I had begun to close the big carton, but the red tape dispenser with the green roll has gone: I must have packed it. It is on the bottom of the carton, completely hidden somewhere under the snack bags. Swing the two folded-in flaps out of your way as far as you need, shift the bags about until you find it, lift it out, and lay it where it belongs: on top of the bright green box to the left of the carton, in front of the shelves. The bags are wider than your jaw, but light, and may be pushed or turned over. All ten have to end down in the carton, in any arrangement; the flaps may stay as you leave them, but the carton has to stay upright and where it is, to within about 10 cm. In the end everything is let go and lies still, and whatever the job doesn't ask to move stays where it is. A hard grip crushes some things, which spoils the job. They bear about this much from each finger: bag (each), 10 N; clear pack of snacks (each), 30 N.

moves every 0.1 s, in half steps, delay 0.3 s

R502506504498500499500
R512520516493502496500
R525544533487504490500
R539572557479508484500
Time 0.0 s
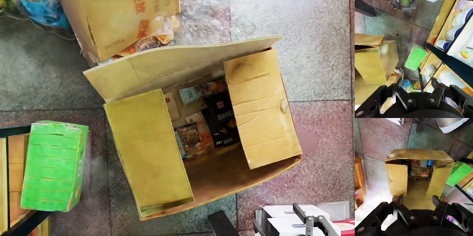C594 R561628195483588545406500466087 L415633141482590541406498465087

R549602579473510475500
R552632602466514467500
R550660618464516458500
R540684631464516450500
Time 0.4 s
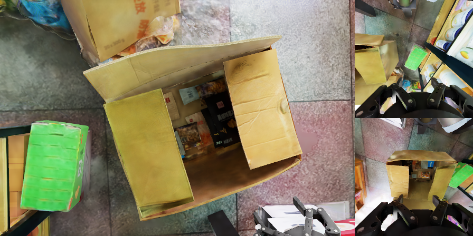C594 R564634199488591540405502468087 L415633141482590541406498465087

R524700638469516441500
R505712639475514435500
R483716633481512429500
R463716621489510427500
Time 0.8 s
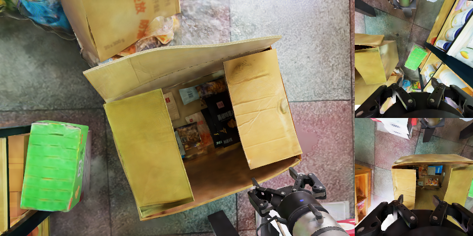C594 R569650212504596527405512472087 L415633141482590541406498465087

R445706607498508427500
R433692588506504430500
R425672570510500434500
R426646552514498443500
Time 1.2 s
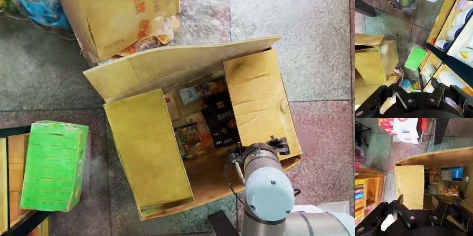C594 R568679230536592517411539476087 L415633141482590541406498465087

R433618536513496454500
R449586521512496468500
R465554512507498479500
R480532507505498487500
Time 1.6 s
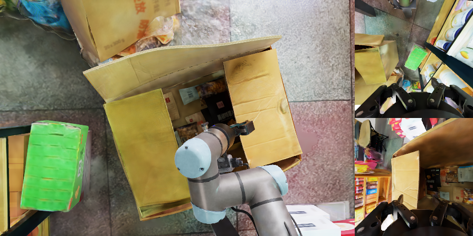C594 R560699238559578520425562478087 L415633141482590541406498465087

R489516503501498494500
R496508502
R499504502
hold
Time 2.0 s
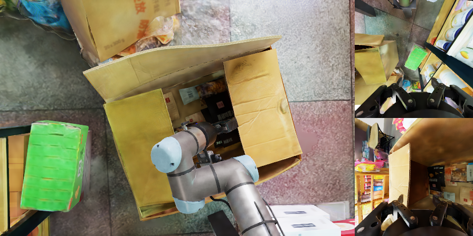C594 R556705240565573523430569479087 L415633141482590541406498465087

hold
hold
hold
hold
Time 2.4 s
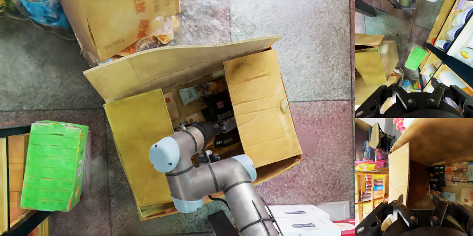C594 R556706240565572523431569479087 L415633141482590541406498465087

R506504501500502500460
R511508504500502500460
R518510505500502500460
R522512506
R524514507500502500460
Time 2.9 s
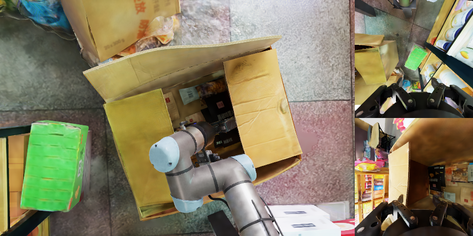C594 R556706240565572523431569479087 L415633141482590541406498465087

R526516508500502500460
R529518510500502500460
R533522510500500500460
R532520509500500500466
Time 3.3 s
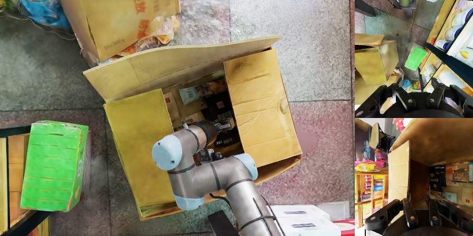C594 R558708241566572523431569479047 L415633141482590541406498465087

R541504512500500500481
R551490515500500500492
R548446516501500503493
R543406513499502506500
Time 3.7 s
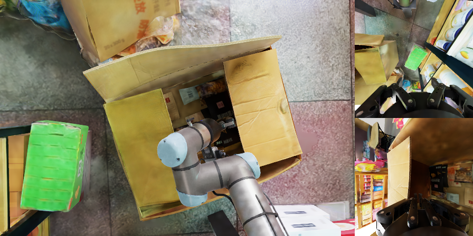C594 R562710242566572523431569479007 L415633141482590541406498465087

R543374513498502511500
R545354514495502516500
R556350516494502519500
R566350517492502523500
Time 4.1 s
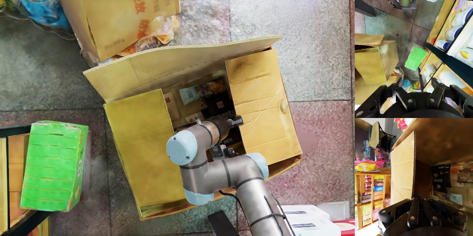C594 R567703244565573522430568479000 L415633141482590541406498465087

R582358522491502527500
R594366524489502531500
R606378529490502533500
R616388532489502535500
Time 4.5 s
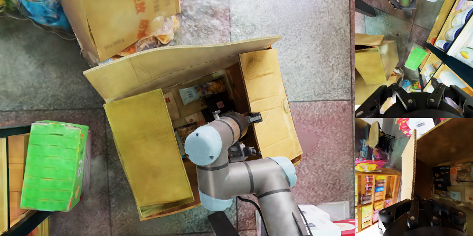C594 R574686246559579519425562477000 L415633141482590541406498465087

R602412527490502529500
R587434522493500524500
R569454517495500518500
R555466513496500514500
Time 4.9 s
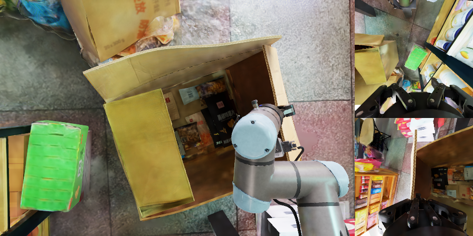C594 R587672250547587515417550475000 L415633141482590541406498465087

R544474512497500512500
R538478510497500512500
R534482508497502510500
R530486508497502510500
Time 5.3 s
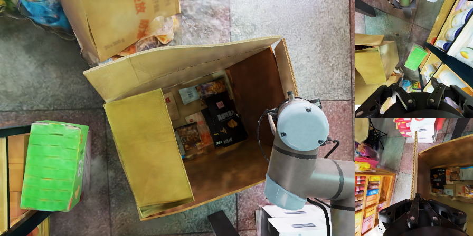C594 R594667252541590513414543474000 L415633141482590541406498465087

R527490506498502508500
R524492507499500506500
R522492506499500506500
R522494506
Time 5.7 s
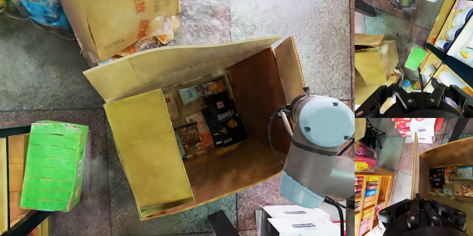C594 R598665253537592512412539474000 L415633141482590541406498465087

R520494505
R519494504498500503500
R516496505
R514496504498500503500
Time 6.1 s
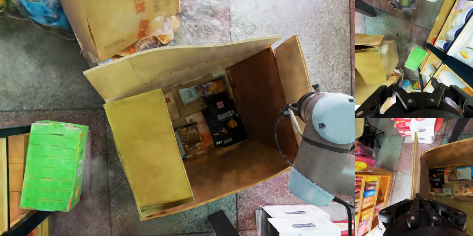C594 R601664254535593511411537474000 L415633141482590541406498465087

R514496504
R512496503498502503500
R512496503
R511496502500502504500
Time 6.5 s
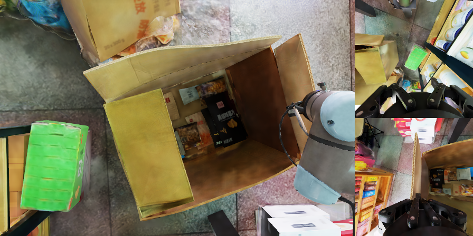C594 R603664254534593511411536473000 L415633141482590541406498465087

R510498503
R508498502
R508498502
R508498502498500503500
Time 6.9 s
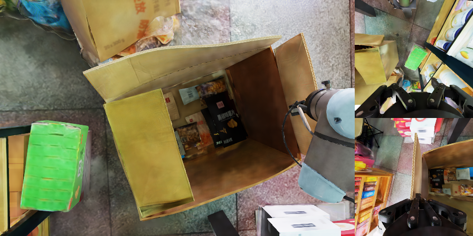C594 R604663255533594510410535474000 L415633141482590541406498465087

R508496502
R511496502
R511496502
R511498502
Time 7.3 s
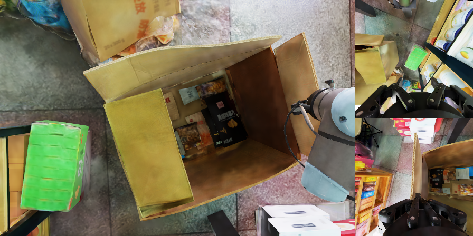C594 R605663255532594510410534474000 L415633141482590541406498465087

R508498502
R506498501
R504498500
hold
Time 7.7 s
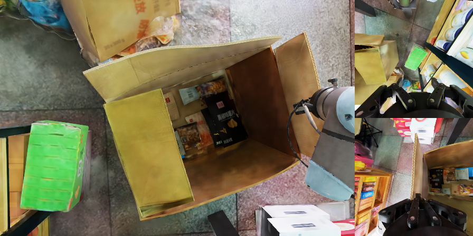C594 R606663255531594509409533473000 L415633141482590541406498465087

hold
R495506497500500504500
R473526487497498512500
R442556473495496525500
R400590454494494538500
R360616431491494552500
R323636410490494566500
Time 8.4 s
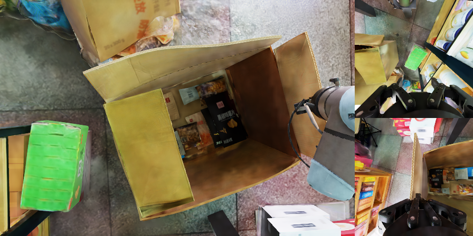C594 R605664255529595509409531473000 L415633141482590541406498465087

R291644389488496576500
R331610410490496561500
R315604396489498567500
R303596385489500572500
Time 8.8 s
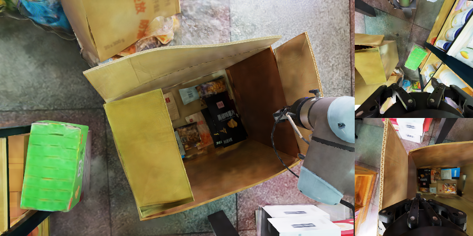C594 R587679246506600505405507470000 L415633141482590541406498465087

R283590368488504581500
R326566393491504564500
R324554389490506566500
R328540390490508566500
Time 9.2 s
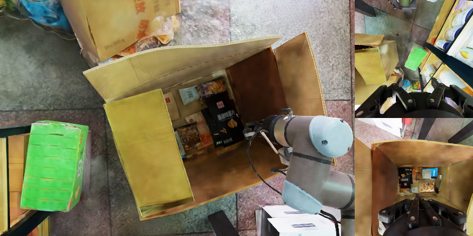C594 R564693233476597500408477469000 L415633141482590541406498465087

R329530388489510567500
R340520392490512566500
R367510407491512555500
R402504430494510543500
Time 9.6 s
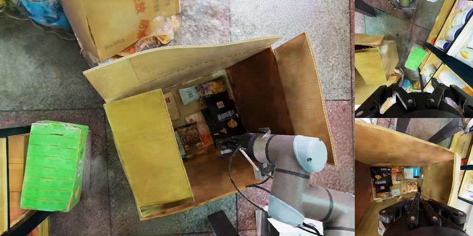C594 R543699220450586497417451474000 L415633141482590541406498465087

R436500454496506528500
R465498473498504515500
R480498486499502506500
R491500492
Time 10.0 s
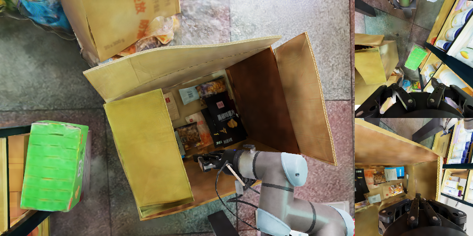C594 R528701209432573497429433479000 L415633141482590541406498465087

R495500497
R497500498
hold
hold
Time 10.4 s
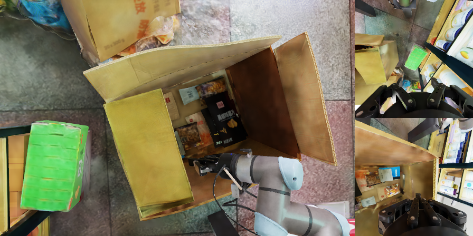C594 R526701208430571498431431480000 L415633141482590541406498465087

hold
R488500497
R477500496
R466502494
R459502495
R464502495
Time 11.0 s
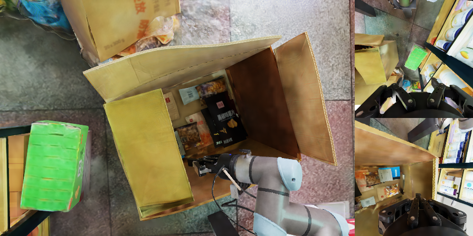C594 R525701207430571498431431480000 L415633141482590541406498465087

R458462492
R455424490499498497500
R444388484499496490500
R435364481498494483500
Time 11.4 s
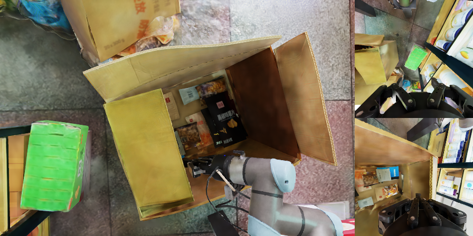C594 R520700207430571498430431480000 L415633141482590541406498465087

R420360475499492474500
R406362471500492468500
R391372465500492463500
R379382463501492459500
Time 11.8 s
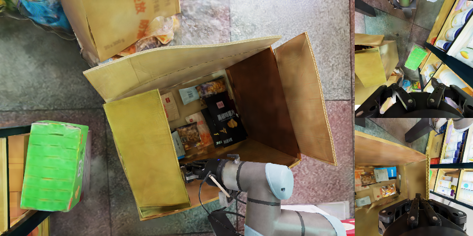C594 R514689205432574496428433479000 L415633141482590541406498465087

R401412468501494466500
R423438477502496473500
R449462485501498482500
R467478490500498488500
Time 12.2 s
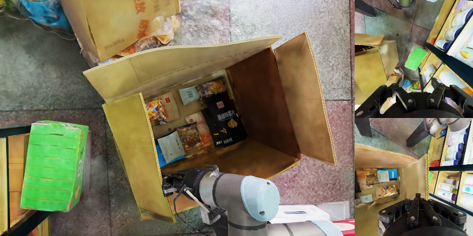C594 R500672201446584493419446476000 L415633141482590541406498465087

R476486493501500491500
R482490495500500493500
R486492496
R488494497
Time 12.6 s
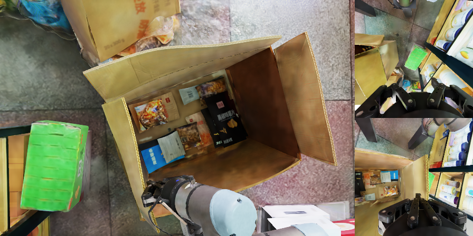C594 R494668199452587493416452475000 L415633141482590541406498465087

R489496498500500496500
R491496499
R493496500
R493496500499498497500
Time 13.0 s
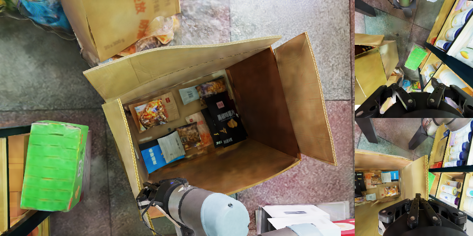C594 R492667198454589494415454475000 L415633141482590541406498465087

R493496500
R494498499499498497500
R494498499
R494498499500500496500
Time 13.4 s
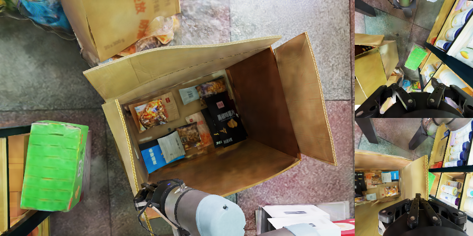C594 R490666198455589494414455475000 L415633141482590541406498465087

R496498500
R496498500
R496498500
R494496499
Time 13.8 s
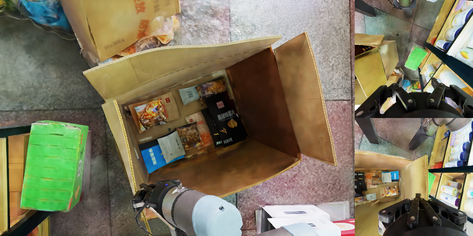C594 R490666198456590493414456475000 L415633141482590541406498465087

R495498501499500497500
R495498501
hold
hold
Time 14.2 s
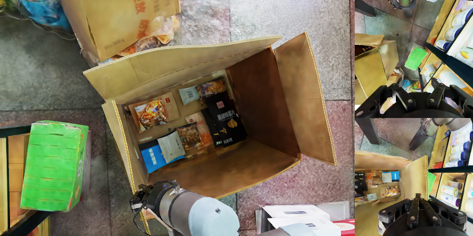C594 R489665197457590494414457475000 L415633141482590541406498465087

hold
hold
hold
hold
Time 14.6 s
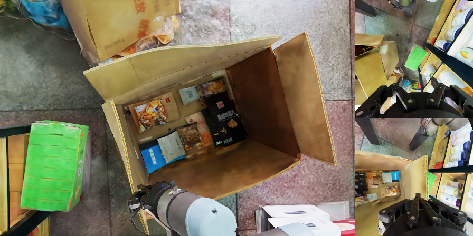C594 R488665197457590493413457475000 L415633141482590541406498465087

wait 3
R506508510501500498500
R519534539504500493500
R543574582506500485500
R573622634511502476500
R609676680515502465500
R594650653512502470500
R625688676515502462500
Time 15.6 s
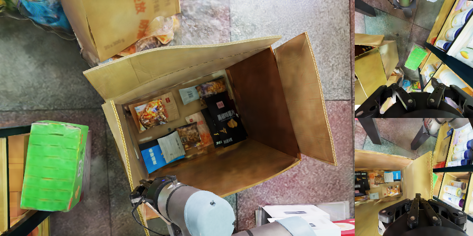C594 R491671203461592494412461474000 L415633141482590541406498465087

R597642627510502471500
R636688652512504463500
R607646615509502473500
R653700639510504462500
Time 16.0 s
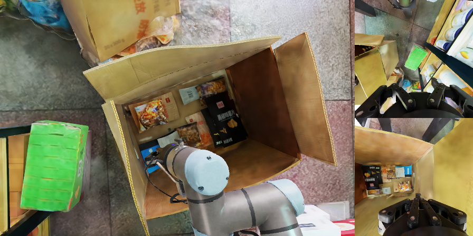C594 R504691224475597500407476473000 L415633141482590541406498465087

R621656602508502470500
R670710618508502458500
R635664587506502466500
R684714594504502456500
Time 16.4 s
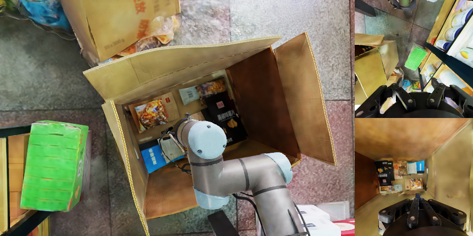C594 R519712239488599504404490474000 L415633141482590541406498465087

R644666567504502465500
R690712563503504455500
R646664543501502466500
R689704532500504456500
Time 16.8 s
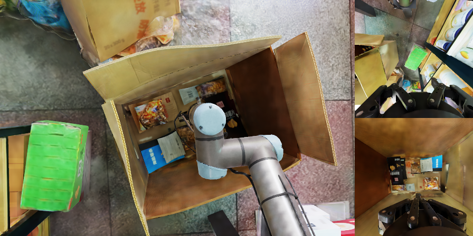C594 R535732250502600506404504474000 L415633141482590541406498465087

R644654518500502468500
R681688502499504458500
R704708479497504452500
R666670476497504461500
